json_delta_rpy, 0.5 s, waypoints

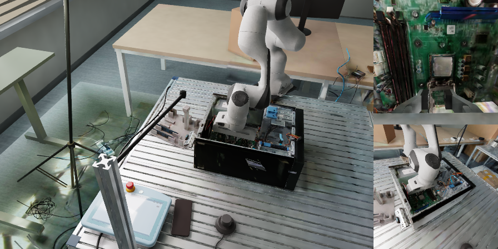R 495 208 47, -15 -16 -98, 60 -80 4, 22. Camera 1258 901 988, -44 -62 -65, -82 58 0

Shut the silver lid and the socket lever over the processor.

{"arm": {"position": {"x": -14.1, "y": -2.1, "z": 17.3}, "rotation": {"roll": 1.7, "pitch": 2.4, "yaw": 0.6}, "grip": 0.30}}
